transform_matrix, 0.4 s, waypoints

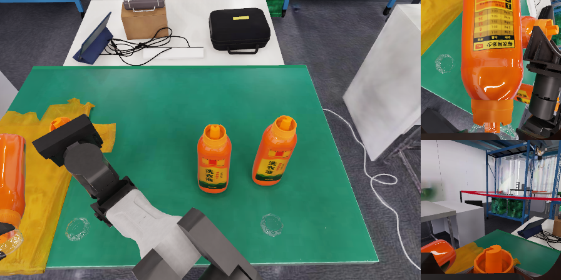R 448 241 254, 72 68 13, 69 -73 1, 49. L 204 259 266, 65 -37 -66, 49 -45 74, 63. Camera 108 -92 715, 58 0 -81, 2 -100 1
right matrix: -0.100 0.688 0.719 0.448 -0.081 -0.725 0.684 0.241 0.992 0.010 0.128 0.254; gripper: 0.049
left matrix: 0.578 0.493 0.650 0.204 0.808 -0.455 -0.374 0.259 0.111 0.742 -0.662 0.266; gripper: 0.063

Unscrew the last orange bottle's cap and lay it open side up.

right matrix: -0.076 0.687 0.723 0.446 -0.070 -0.727 0.683 0.241 0.995 0.001 0.103 0.241; gripper: 0.007
left matrix: 0.575 0.498 0.649 0.200 0.813 -0.437 -0.384 0.255 0.093 0.749 -0.656 0.264; gripper: 0.023
